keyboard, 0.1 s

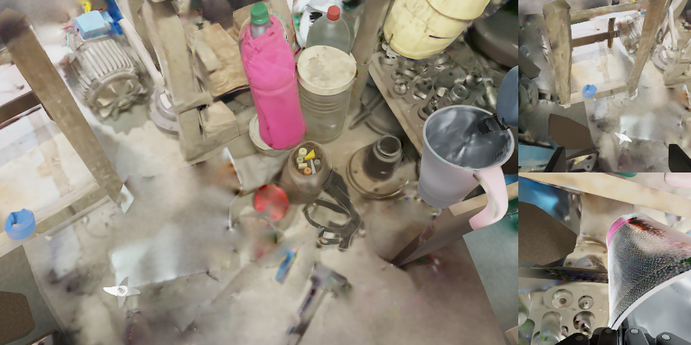R 397 709 416, -34 93 11, -80 -22 -56, 4. L -338 420 105, -20 86 46, 93 2 38, 88. Camera 1109, 0 91 42, 100 0 0

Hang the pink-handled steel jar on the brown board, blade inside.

R> f11 k1 x4
